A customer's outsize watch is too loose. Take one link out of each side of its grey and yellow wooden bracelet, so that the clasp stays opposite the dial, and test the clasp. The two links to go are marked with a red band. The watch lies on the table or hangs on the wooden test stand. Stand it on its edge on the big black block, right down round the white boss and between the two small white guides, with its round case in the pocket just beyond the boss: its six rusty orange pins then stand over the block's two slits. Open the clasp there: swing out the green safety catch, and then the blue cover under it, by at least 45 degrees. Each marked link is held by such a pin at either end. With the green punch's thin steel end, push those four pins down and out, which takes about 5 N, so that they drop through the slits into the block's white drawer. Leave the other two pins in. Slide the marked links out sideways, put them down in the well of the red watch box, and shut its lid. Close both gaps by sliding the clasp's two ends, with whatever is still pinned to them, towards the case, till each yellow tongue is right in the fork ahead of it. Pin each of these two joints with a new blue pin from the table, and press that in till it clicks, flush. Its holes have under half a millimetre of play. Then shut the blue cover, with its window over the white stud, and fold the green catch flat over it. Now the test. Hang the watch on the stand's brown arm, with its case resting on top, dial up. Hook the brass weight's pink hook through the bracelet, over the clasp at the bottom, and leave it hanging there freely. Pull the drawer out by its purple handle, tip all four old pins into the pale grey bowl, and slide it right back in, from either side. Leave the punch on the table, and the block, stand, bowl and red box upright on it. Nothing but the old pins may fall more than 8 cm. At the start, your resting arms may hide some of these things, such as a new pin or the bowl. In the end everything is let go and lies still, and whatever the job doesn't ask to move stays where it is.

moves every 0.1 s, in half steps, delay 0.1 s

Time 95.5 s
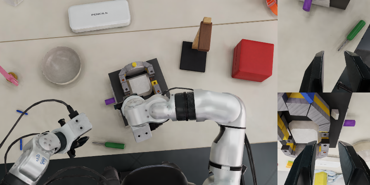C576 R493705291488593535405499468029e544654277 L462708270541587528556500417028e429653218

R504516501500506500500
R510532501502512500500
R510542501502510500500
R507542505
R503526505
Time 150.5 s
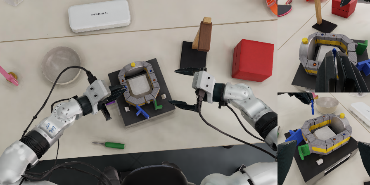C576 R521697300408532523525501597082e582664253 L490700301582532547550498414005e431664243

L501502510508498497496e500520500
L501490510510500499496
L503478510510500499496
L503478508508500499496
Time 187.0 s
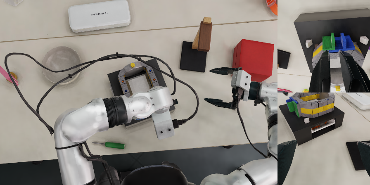C576 R548708304408532523524502597082e582673254 L509705289495599513405499470014e467650267

hold
R529502478495524491500 L492496517492476485516
R556502457492550485500 L481492532484452468516
R567504439488562482500 L476492543478436457510
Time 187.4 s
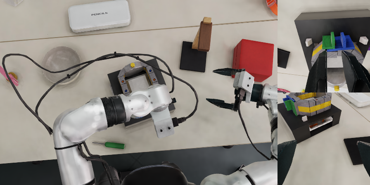C576 R555708301415539536539501592082e583668249 L507704291501600508409504459028e465651267

R555504441490564486500 L480490544478432455500
R531502464495542493500 L482490546478434453500
R508502483498518500500 L482488546478432453500
R498504498 L479486548478432453500
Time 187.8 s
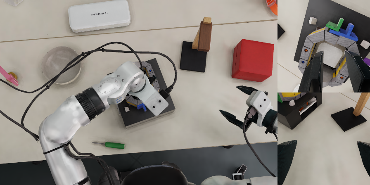C576 R562707294430545555562501578082e585655239 L502703299527596500438518424030e457655266

R503504496 L481486548478432455500
R503504496 L481486548478432455500
R503504496 L481484550478432453500
R505504497 L479484550480432453500
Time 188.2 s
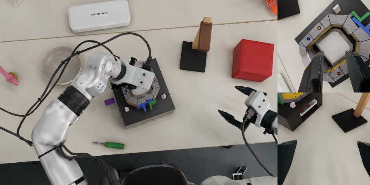C576 R562708294430545555562501578082e585655239 L498702308551586504479517404030e452660265

R502502498 L477482551480432453500
L477484549478432455500
L477484549478432455500
L485488532486456470500
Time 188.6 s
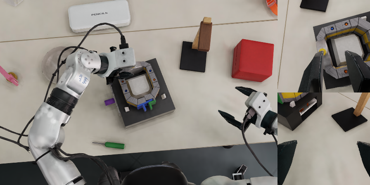C576 R562708293430546555563501578082e585655239 L494700316568571519524504403030e449664264

L494492515494480485500
L499496504499494496500
hold
hold
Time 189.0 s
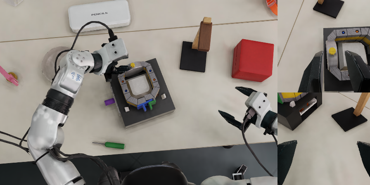C576 R562708293430546555563501578082e585655239 L493699318570567524533499406030e448665263

hold
hold
hold
hold
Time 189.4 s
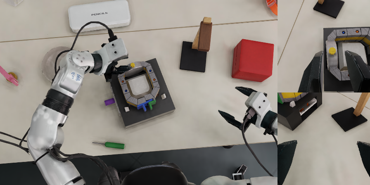C576 R562708293430546555563501578082e585655239 L493699318570567524533499406030e448665263

L506514503
L513528506504500501500
L515532508
L513528508
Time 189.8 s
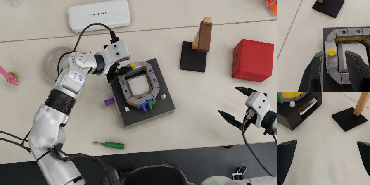C576 R562708293430546555563501578082e585655239 L495703318571566524533499406030e449667264

L511526508
L509528507
L505520505
L502510502
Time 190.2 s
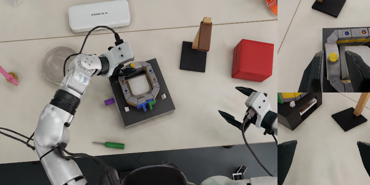C576 R562708293430546555563501578082e585655239 L497707319571566525533500406030e450669264

L498504502499500504470
L498504500499500504470
L498504500499500504484
L498504500500500502489
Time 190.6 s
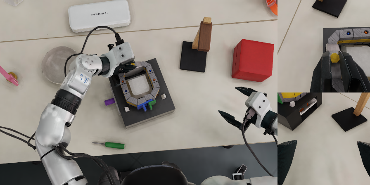C576 R562708293430546555563501578082e585655239 L497707320571566525534500406012e451669265

L498504500500500502489
L498504500500500502489
L498484500
L498464500
L498438500
L500420502
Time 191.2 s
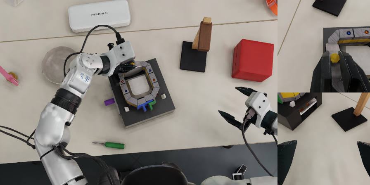C576 R562708293430546555563501578082e585655239 L495703320568569526535501406012e451667265

L508440499
L510466497501502494490
L506484499501502494490
L508484501503502494490
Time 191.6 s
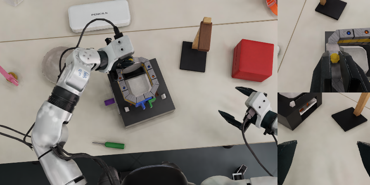C576 R562708293430546555563501578082e585655239 L495698320568569525535500406012e451663265

L508484501503502494490
L508484503503502494490
L506486503503502494490
L504490503
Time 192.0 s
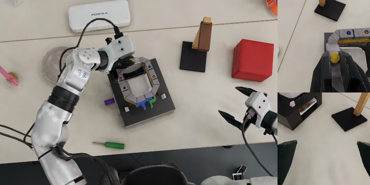C576 R562708293430546555563501578082e585655239 L496696320569568525534500406012e451663265

L504494501
hold
hold
hold
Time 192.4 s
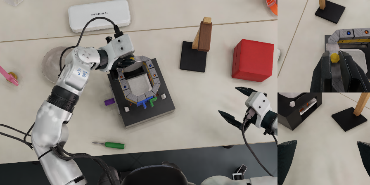C576 R562708293430546555563501578082e585655239 L496696320570567525534500406012e450663264

hold
L524478489526508502490
L547456480552514503490
L571446469568522503490
L582450465572526502490
L577456468574524502490
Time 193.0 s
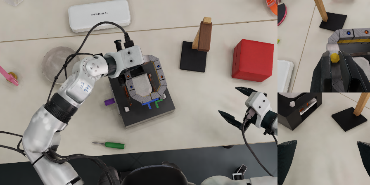C576 R562708293430546555563501578082e585655239 L506688316572557539523532408012e446663262

L573458472576522502490
L570462473578522503490
L568466473578520503490
L569476471576520502490
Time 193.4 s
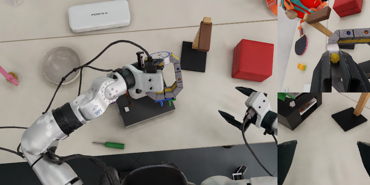C576 R562708293430546555563501578082e585655239 L518681311577539551511570429012e446665262

L569480471576520502490
L566486473578520503490
L564490473578520503490e530534516
L562500472578520503490e536538515
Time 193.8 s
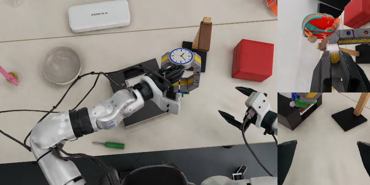C576 R562708293430546555563501578082e585655239 L531679306584517552502594465012e451669264

L565504471578520503490
L536502485554510501490
L513502494528504500490
L498496500510500497490
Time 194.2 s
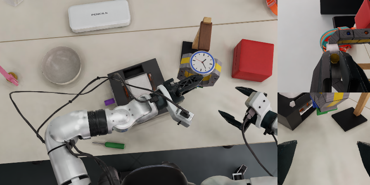C576 R562708293430546555563501578082e585655239 L540680302589503546498600497012e456673266

L498496502506500497490
hold
hold
hold
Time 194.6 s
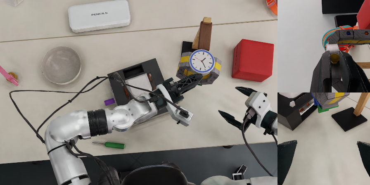C576 R562708293430546555563501578082e585655239 L539679302588501547499600499012e456673266

hold
hold
hold
L513504524
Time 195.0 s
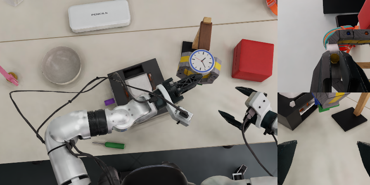C576 R562708293430546555563501578082e585655239 L539679302588501547499600500012e457673267

L526506548500498500490
L524508578
L516504589
L505508579
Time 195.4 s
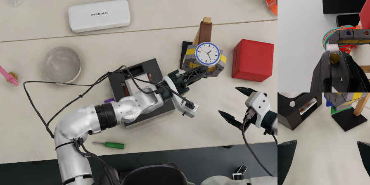C576 R562708293430546555563501578082e585655239 L544681312588501547499600500012e463674268

L499512563
L497518534
L496520516
L497514506
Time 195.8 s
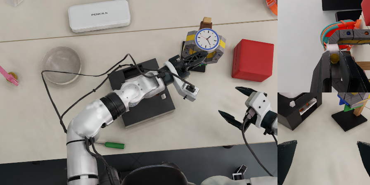C576 R562708293430546555563501578082e585655239 L544684319588500548500600500012e469675269

L500508500
L500508500
L500508500
L500508500497500504514
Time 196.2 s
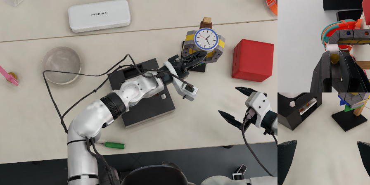C576 R562708293430546555563501578082e585655239 L544684319588499548501600501012e469675269

L500508500497500504513
L500508500498500502510
hold
hold
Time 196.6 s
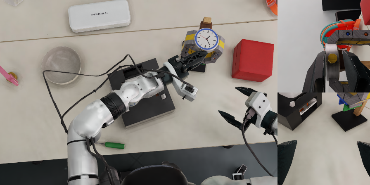C576 R562708293430546555563501578082e585655239 L544685319588500548500600501023e469675269

hold
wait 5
L499500482
L495498461
L493498434
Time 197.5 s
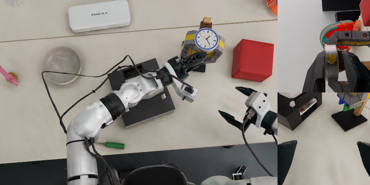C576 R562708293430546555563501578082e585655239 L543685317588500547500600500023e466676268

L495498419
L450488439497484481512
L403476468491466462512
L372470488489454448506
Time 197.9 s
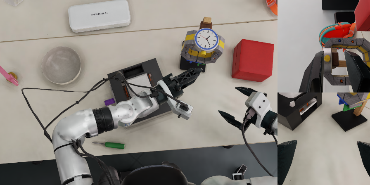C576 R562708293430546555563501578082e585655239 L533686308582496557508600495034e456679264

L372466490492454442500
L368474492492452442500e444560426
L366478494494452443500e454556423
L363482495496452443500
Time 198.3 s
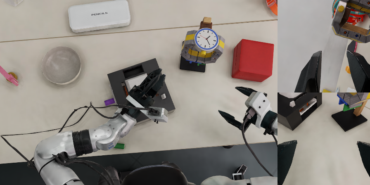C576 R562708293430546555563501578082e585655239 L509686307556480581542590493035e444689252

L363484497496452445500
L363496495494452445500
L364502493494452445500
L362510493494452445500
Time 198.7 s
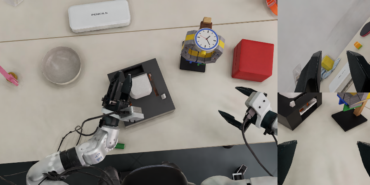C576 R562708293430546555563501578082e585655239 L484688307520474594569572505035e439695239

L362516493492452444500
L361522495492452444500e500520443
L361528495491452446500e505520448
L361532495491452448500
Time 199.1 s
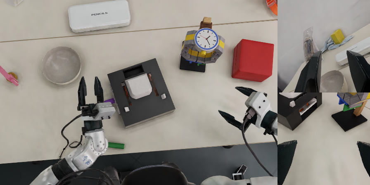C576 R562708293430546555563501578082e585655239 L460695306483482597585547524035e437698229

L361534495491452450500
L364546493489452450500
L366552492489452450500
L368560492489454450500
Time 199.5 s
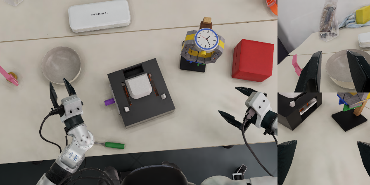C576 R562708293430546555563501578082e585655239 L436703305452499588585523547035e439700225

L370566490488456452500
L374572491488456454500
L378574491488458454500
L418548491492472471500
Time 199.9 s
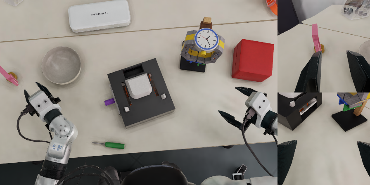C576 R562708293430546555563501578082e585655239 L414715305433522571573503568035e440701226

L461524491495488489500
L493504495e506506497
hold
L498494498
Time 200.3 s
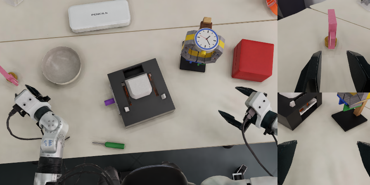C576 R562708293430546555563501578082e585655239 L410719304431528566569499572035e441702228

L498492498
L500496500
hold
hold
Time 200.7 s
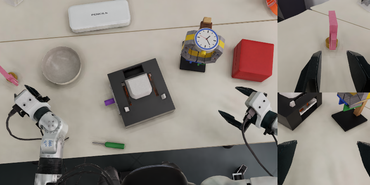C576 R562708293430546555563501578082e585655239 L409718303431527567570501572035e441702228

hold
hold
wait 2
L488506516
L473510533
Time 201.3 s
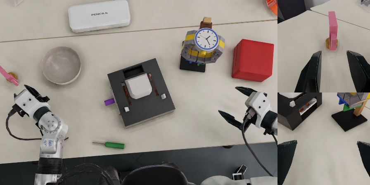C576 R562708293430546555563501578082e585655239 L409718304431527567570501571035e441702229

L458516541
L456520540
L472516524
L487512506
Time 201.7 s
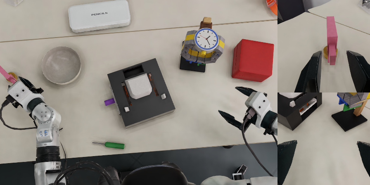C576 R562708293430546555563501578082e585655239 L402720311431527567569501572035e442701235

L498504500500500500465
L502500502502500500465
L502500502502500500480
L502500502502500500493
